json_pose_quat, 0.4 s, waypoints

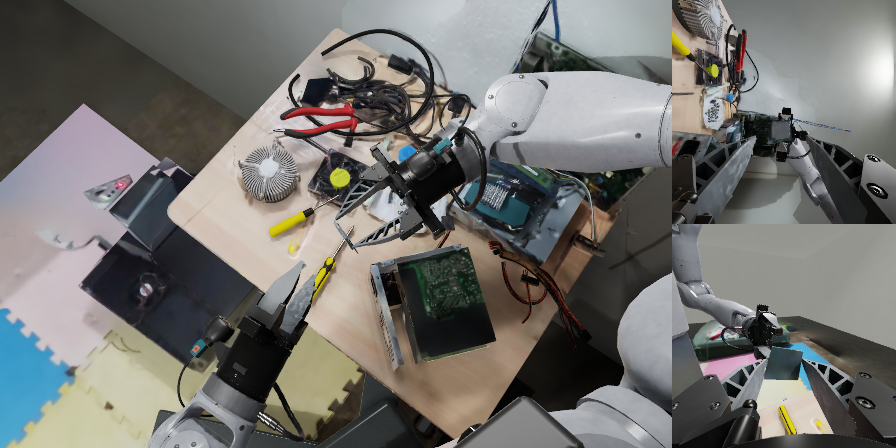R 305 -139 215, 4 98 -18, 100 -4 0, 40. L 285 -61 203, 41 -91 9, 12 15 98, 59. Camera 113 16 900, 29 -20 -94, -57 -82 0
{"right": {"position": [0.305, -0.139, 0.215], "rotation": [0.444, -0.554, -0.533, -0.461], "gripper": 0.040}, "left": {"position": [0.285, -0.061, 0.203], "rotation": [0.731, 0.646, 0.202, 0.093], "gripper": 0.059}}

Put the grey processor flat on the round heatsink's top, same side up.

{"right": {"position": [0.306, -0.135, 0.216], "rotation": [0.445, -0.552, -0.533, -0.462], "gripper": 0.000}, "left": {"position": [0.289, -0.085, 0.205], "rotation": [0.739, 0.637, 0.202, 0.085], "gripper": 0.058}}
